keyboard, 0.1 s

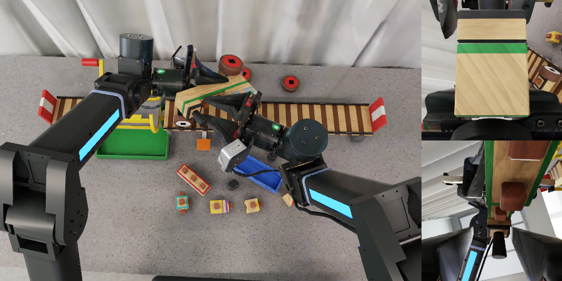R -11 539 252, -91 -6 40, -19 94 -29, 47. L 17 581 325, 97 24 8, -21 93 -32, 31. Camera 845, -1 94 33, 100 1 0

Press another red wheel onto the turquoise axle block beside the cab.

L> x31
